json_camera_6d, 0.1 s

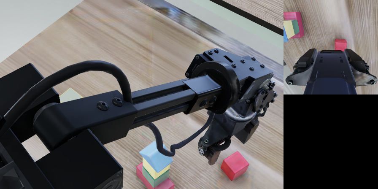R 119 70 564, 0 57 82, 82 -47 33, 50. Camera 603, 0 -57 -82
{"arm": {"position": [0.119, 0.070, 0.564], "rotation": [-0.576, -0.674, 0.463, 0.818, -0.475, 0.326], "gripper": 0.050}}

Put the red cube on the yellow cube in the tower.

{"arm": {"position": [0.133, 0.081, 0.582], "rotation": [-0.579, -0.673, 0.460, 0.815, -0.474, 0.333], "gripper": 0.051}}
